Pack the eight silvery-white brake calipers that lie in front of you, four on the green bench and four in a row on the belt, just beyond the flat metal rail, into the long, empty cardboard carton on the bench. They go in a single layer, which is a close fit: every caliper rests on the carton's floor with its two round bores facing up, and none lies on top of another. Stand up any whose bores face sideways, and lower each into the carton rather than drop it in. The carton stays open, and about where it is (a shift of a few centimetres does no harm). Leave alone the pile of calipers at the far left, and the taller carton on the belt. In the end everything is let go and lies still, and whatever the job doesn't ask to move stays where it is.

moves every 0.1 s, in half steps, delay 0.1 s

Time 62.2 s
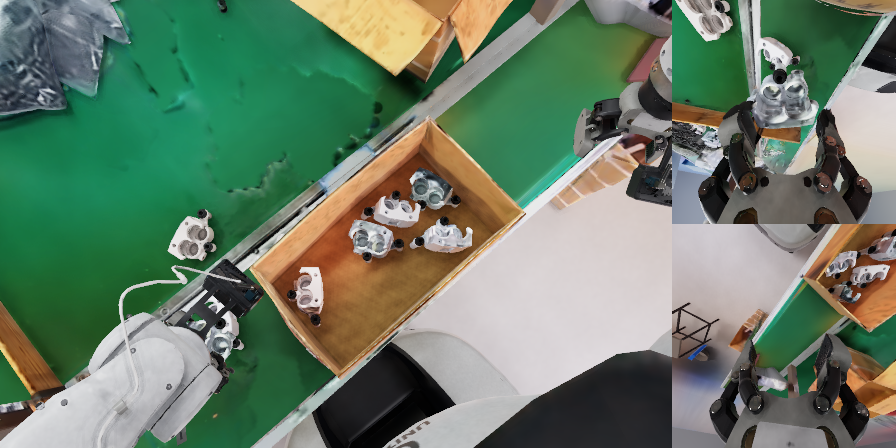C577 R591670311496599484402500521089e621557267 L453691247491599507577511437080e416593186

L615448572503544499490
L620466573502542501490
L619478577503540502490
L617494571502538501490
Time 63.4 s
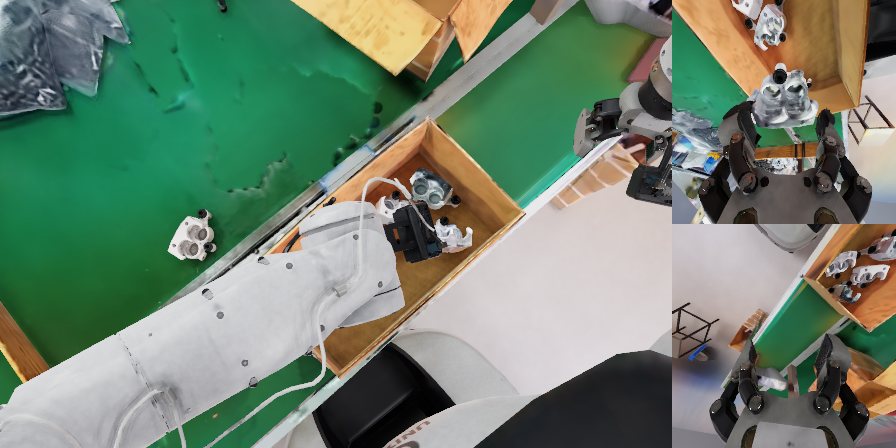C577 R591670311496599484402500521089e621557267 L501682275497599513529513405080e444592224

L502520501
L500540500
L498576496497500501490
L498600499
L498598496
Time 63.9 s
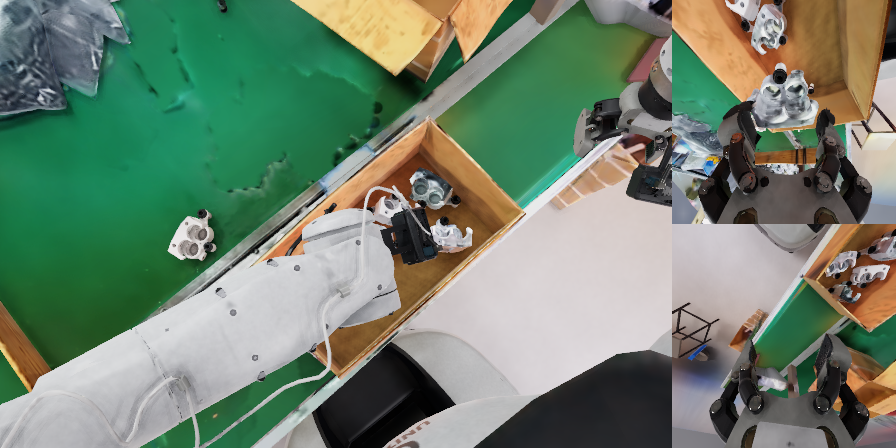C577 R591670311496599484402500521089e621557267 L501692276497599514529514405080e445597225

L499584494
L498570496
L498562496e508552503
L499558497e507550500
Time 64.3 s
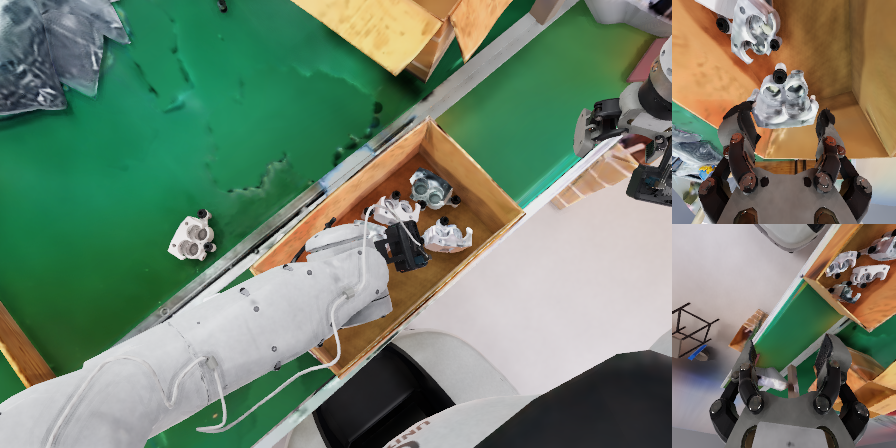C577 R591670311496599484402500521089e621557267 L501708276496599513529514405080e447607228

L503558495
L502554497
L499552497
L497544501
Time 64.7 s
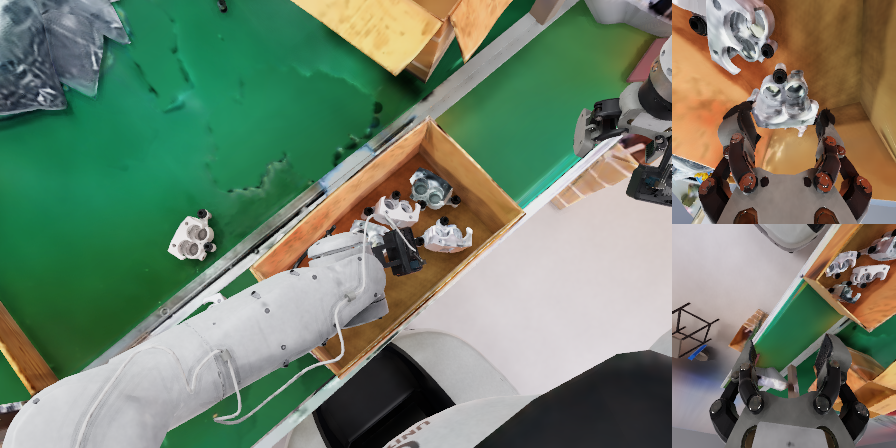C577 R591670311496599484402500521089e621557267 L501719276497599513529513405080e449615228

L495536504
L491524513
L488516518
L491508513e502516497
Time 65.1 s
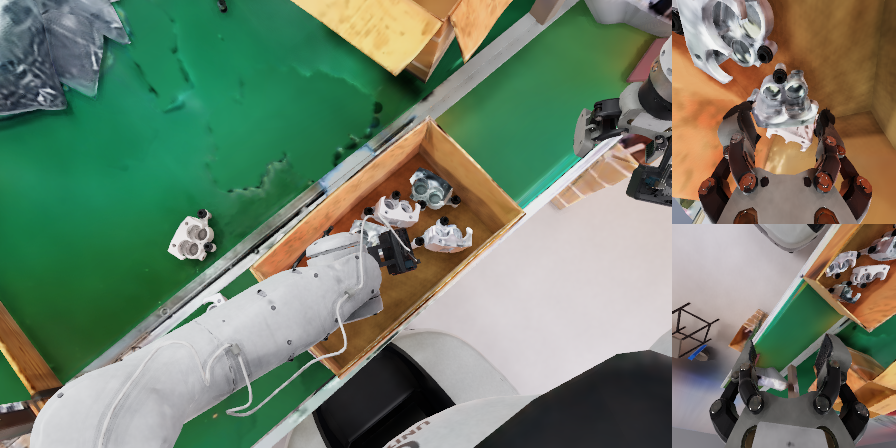C577 R591670311496599484402500521089e621557267 L500726278497599513529513405080e451619228

L497502505e499514497
hold
hold
hold
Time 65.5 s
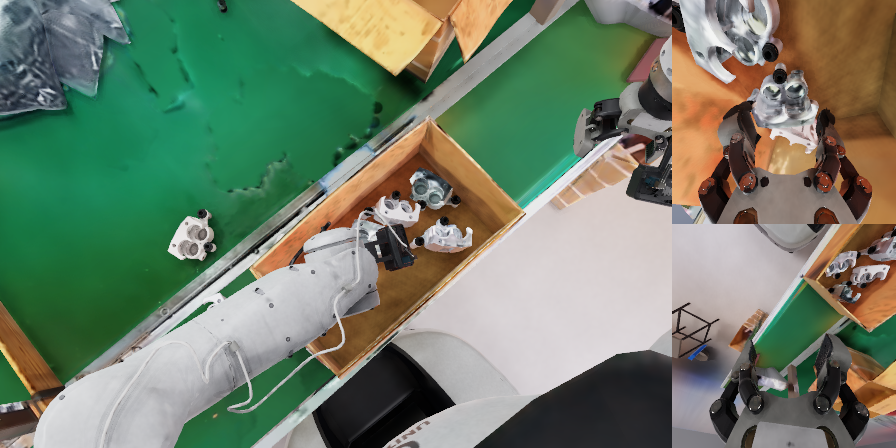C577 R591670311496599484402500521089e621557267 L499726279497599513529513405080e451620228

L500500500499500502514
L500500500499500502510
L502500501500500500507
hold
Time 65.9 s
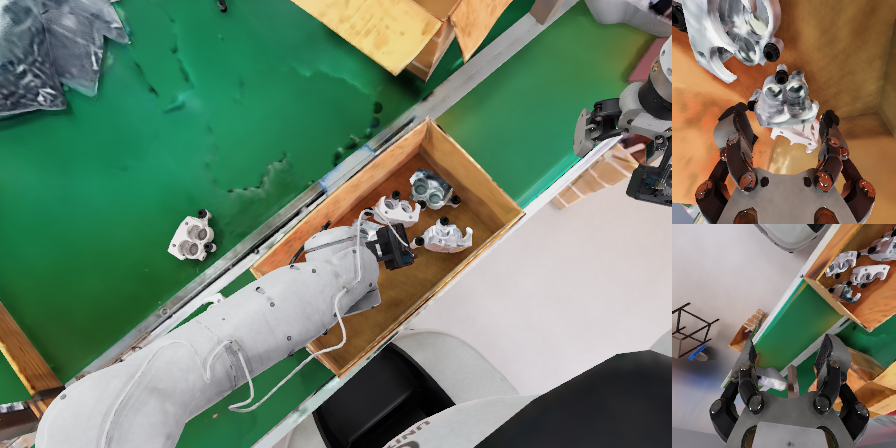C577 R591670311496599484402500521089e621557267 L499726279496599513529513405089e451620228

hold
hold
L498478499
L498454499
L498414492500490500500
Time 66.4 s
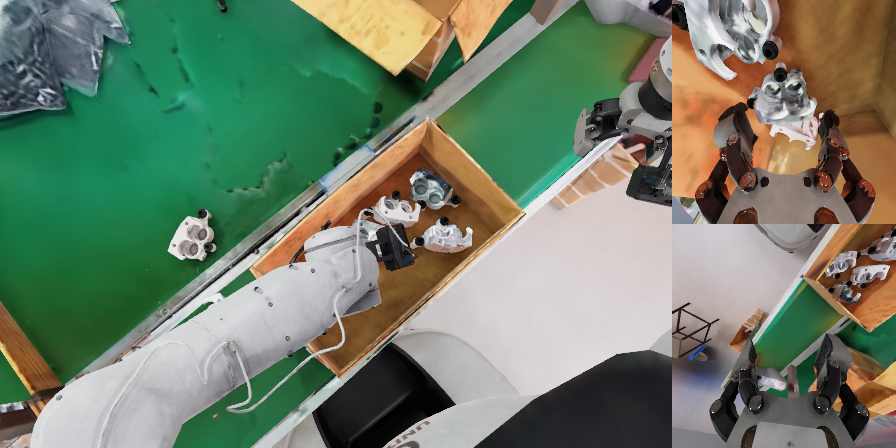C577 R591670311496599484402500521089e621557267 L499724278496599512529513405089e450618228

L496388481499476502500
L473384479496448499500
L451392479492424497500e449464468
L415420504490410490500e443480459
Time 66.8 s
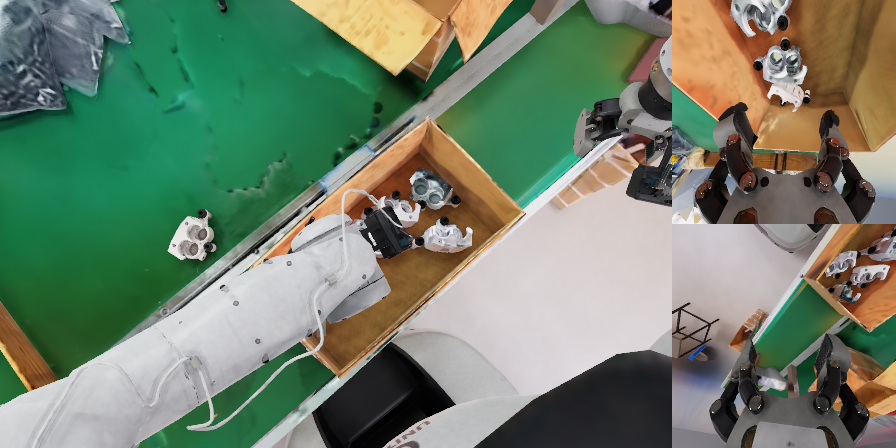C577 R591670311496599484402500521089e621557267 L497706274494600507549510413089e444610226

L398444525490406483500
L374474542492400483500
L375494548498402479500
L371520547505400479510
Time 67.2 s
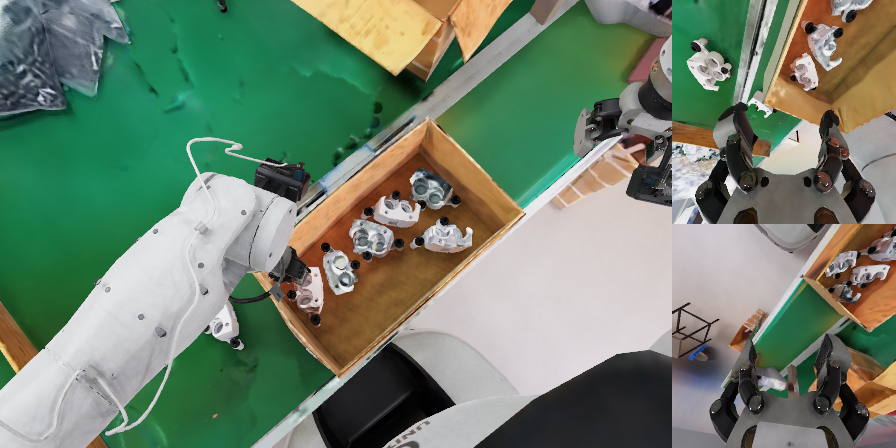C577 R591670311496599484402500521089e621557267 L477693277502600497593497464089e433608217

L369534549508400481510
L377552541512400486507
L381564542515400493500
L403572528512406504500
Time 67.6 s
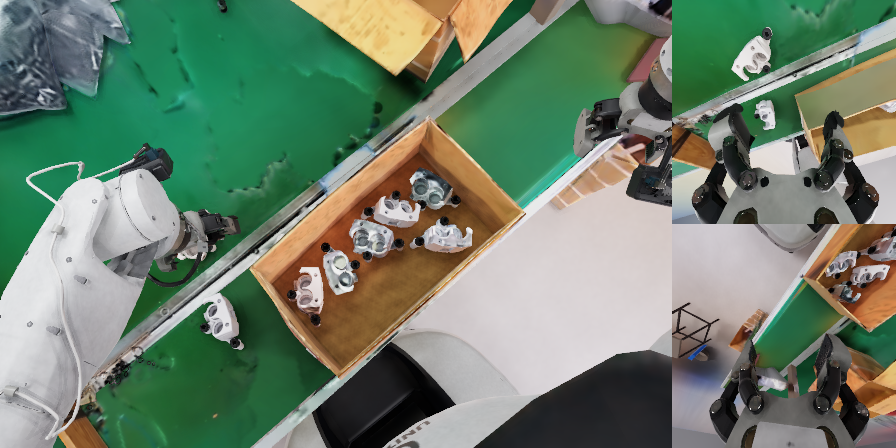C577 R591670311496599484402500521089e621557267 L448701290512598513588483543098e427619207

L420572520510410514500
L460564509506440512500
L485556504503464507500
L499532502499484502500
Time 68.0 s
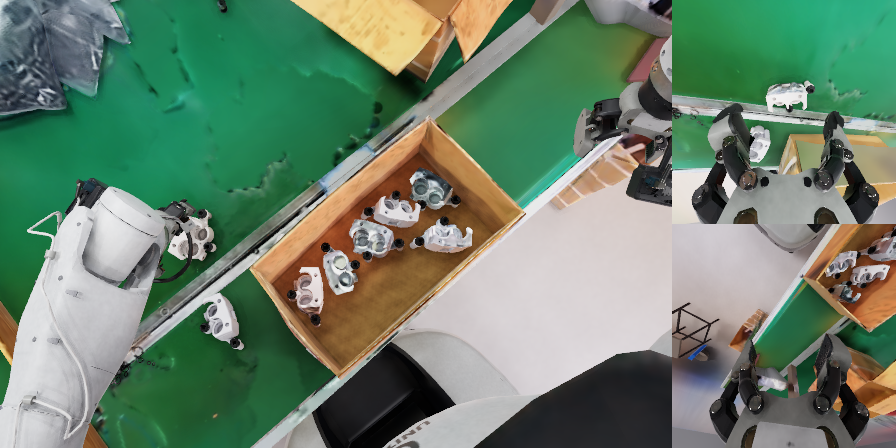C577 R591670311496599484402500521089e621557267 L433714294494597523555484582098e428631203

L500510500
hold
hold
hold
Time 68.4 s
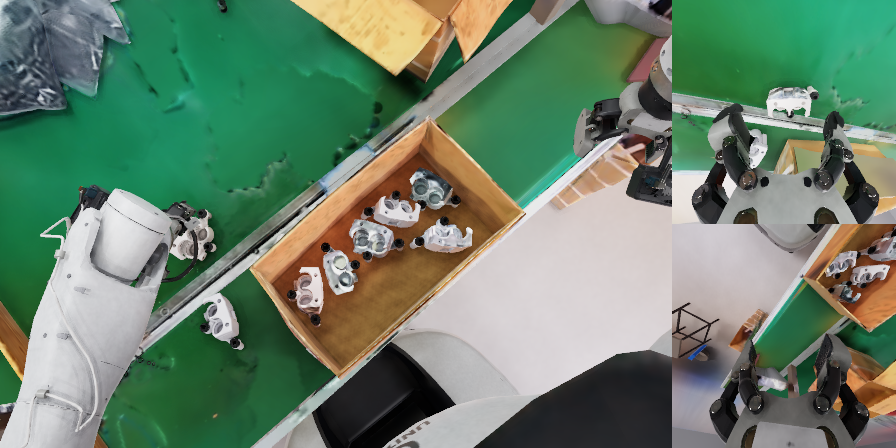C577 R591670311496599484402500521089e621557267 L432717294493597522551485585098e431634204

hold
L504522505
L509546508
L509556504
L506552502
L500534500
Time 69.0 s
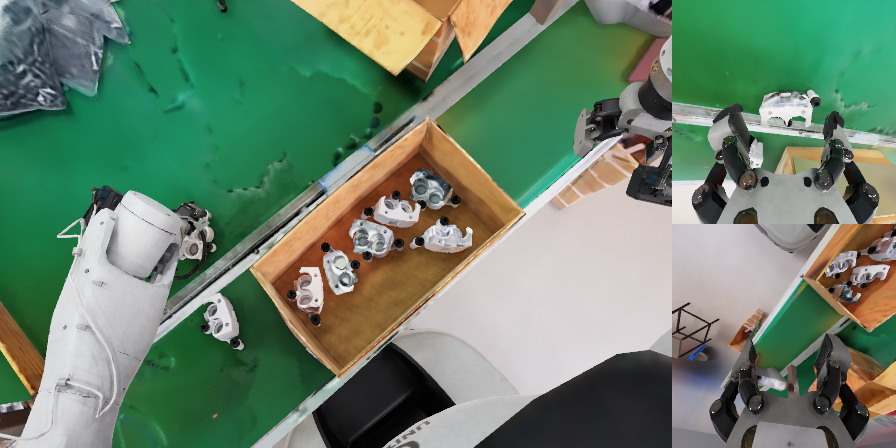C577 R591670311496599484402500521089e621557267 L434725296493597522551485584098e434637207

L501518498
L498506499500502500460
L500504500500502500460
L498502499499500502460
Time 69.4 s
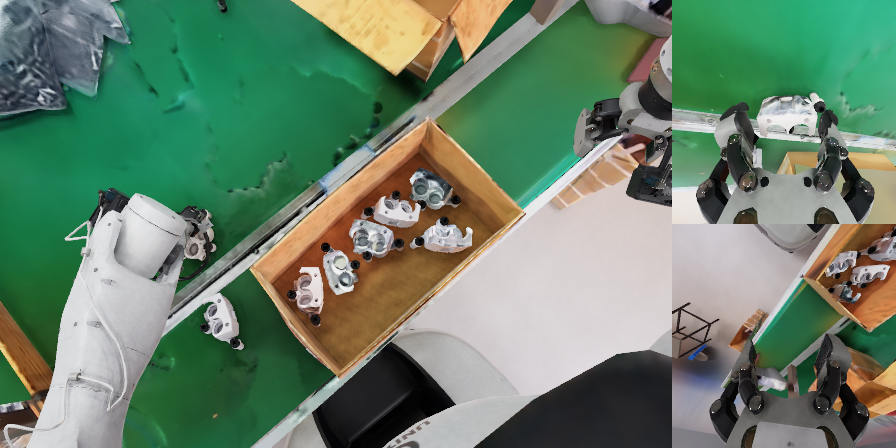C577 R591670311496599484402500521089e621557267 L434728296493597522552485584083e436638208

L498500499499500502460
L498502499500500500460
L497502498500500500460
hold
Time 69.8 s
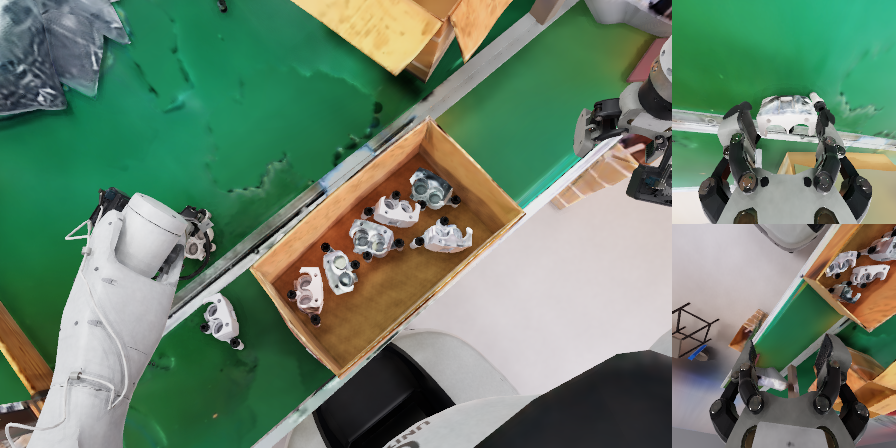C577 R591670311496599484402500521089e621557267 L434728296493597522552485584080e436638208

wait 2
L499482497
L499462497
L511420505506502502490
L520390506511502502490
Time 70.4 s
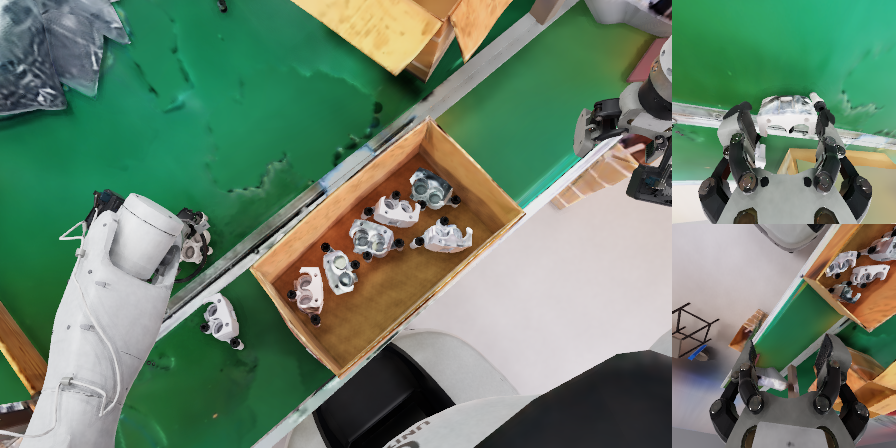C577 R591670311496599484402500521089e621557267 L434724294492597521551486585080e433635206

L542372502517508504490
L547362491520514514490e445350484
L569362484524524511490e457382468
L588374485525534505490
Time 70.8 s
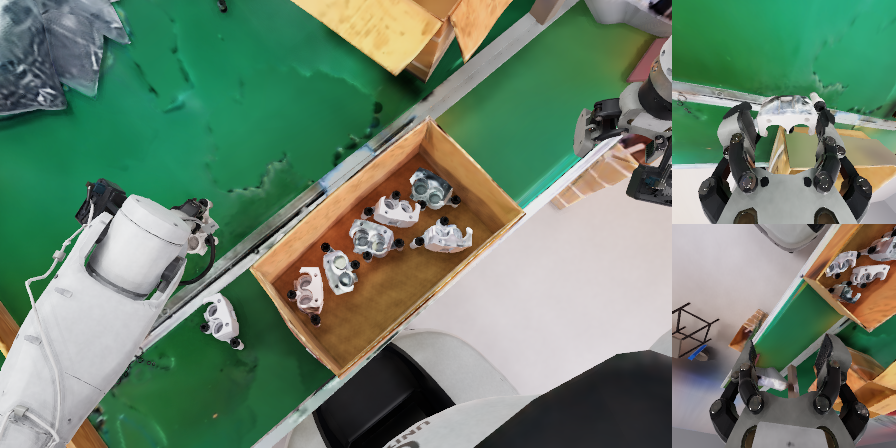C577 R591670311496599484402500521089e621557267 L442701293491594532556478580080e423616203

L610402488519542494490
L622416492514550487490
L630438488505548493490
L631458486500540500490
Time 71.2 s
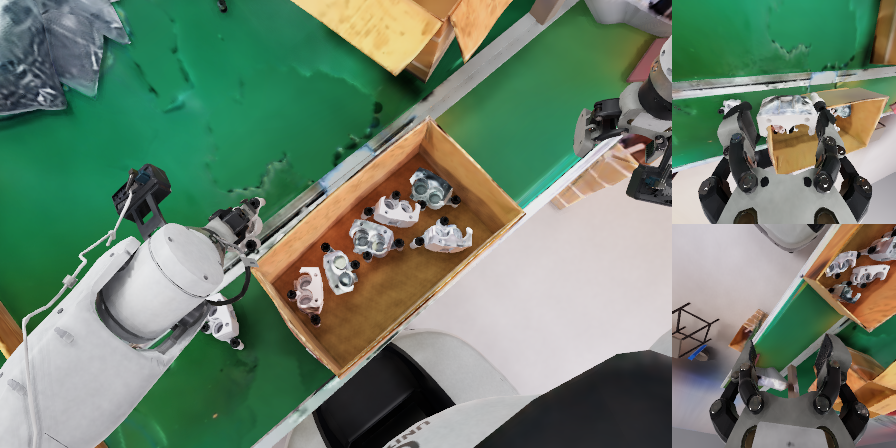C577 R591670311496599484402500521089e621557267 L465682290506590542576468557080e421604199

L643476482493536503490e543456564
L642484481491534506490e557458576
L639492482492534509490
L641500478488534506490
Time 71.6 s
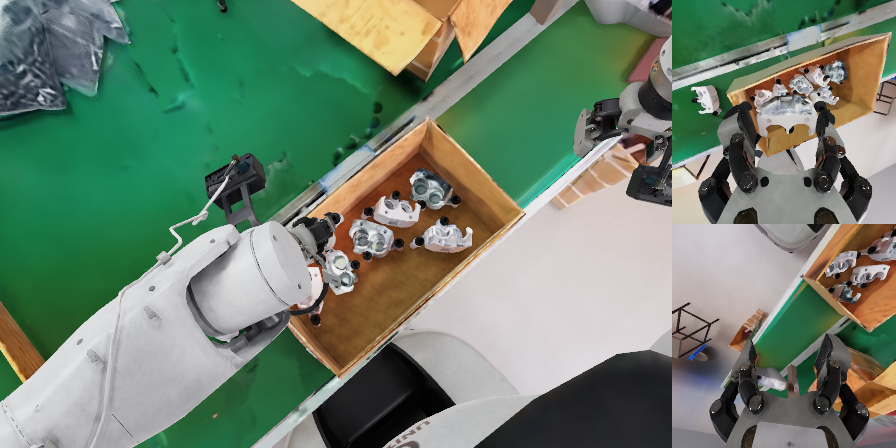C577 R591670311496599484402500521089e621557267 L492679285514593534588473538080e429597211

L635504481487530508490
L624504486488526511490e603468573
L593508489492516509490e589468554
L559510495496510509490
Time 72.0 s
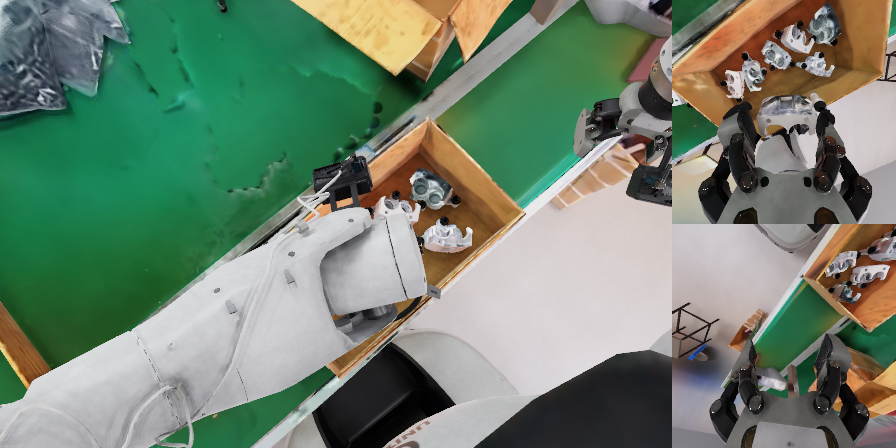C577 R591670311496599484402500521089e621557267 L518681280514597522595481523080e446593225

L524506500500504507490
L512498501
L503496502
L506496502
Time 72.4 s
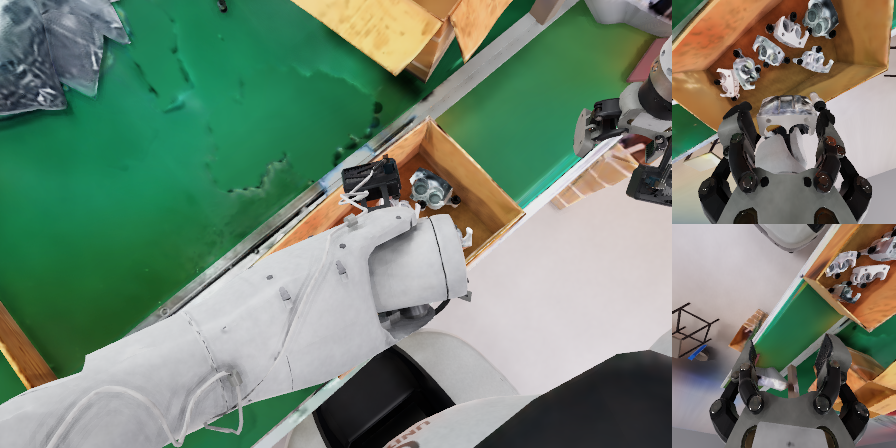C577 R591670311496599484402500521089e621557267 L523682280510597520597486521080e453592229

L506496502
L504496501
hold
hold
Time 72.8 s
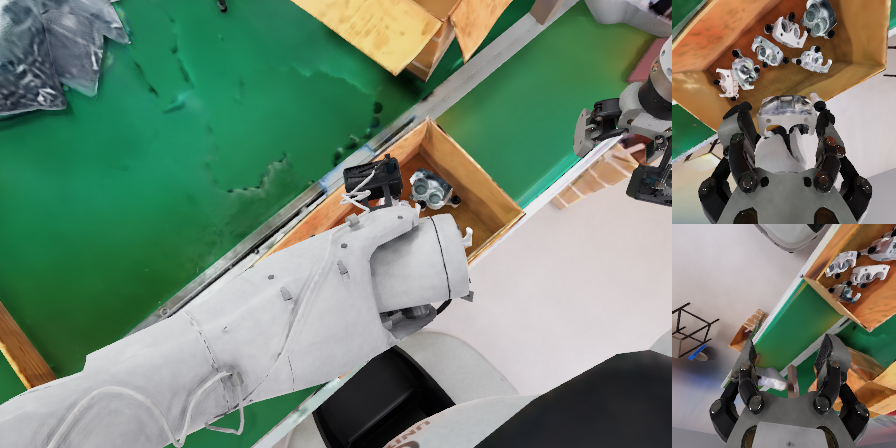C577 R591670311496599484402500521089e621557267 L523682280511597521597485521080e453592229

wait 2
L500524500
L500548500
L499584497
L501606498e531542519
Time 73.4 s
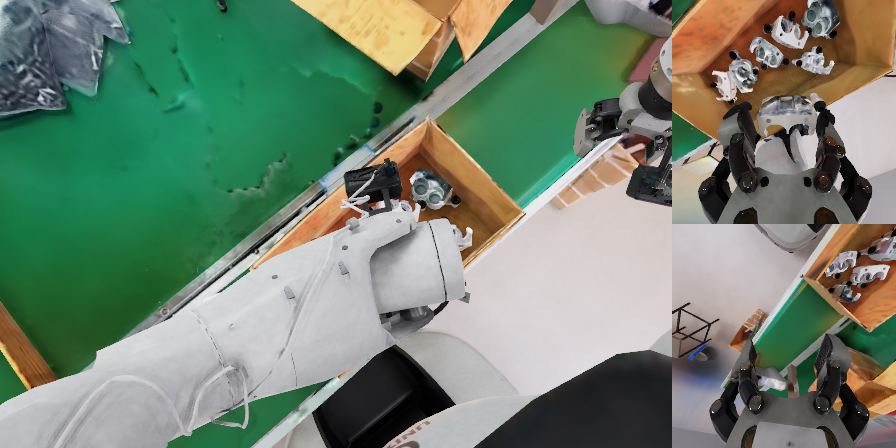C577 R591670311496599484402500521089e621557267 L524688281511597522597485520080e454595230

L501602496e534536518
L494584498
L496572499
L499566497
